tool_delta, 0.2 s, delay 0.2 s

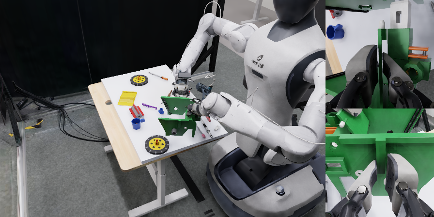R 93 813 1060, -9 15 -98, -100 0 9, 10. L 134 798 958, -36 67 65, 88 48 -1, 4. Camera 971, 0 63 78, 100 0 0

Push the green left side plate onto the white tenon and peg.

R503500504499501500490 L500500500500500500496
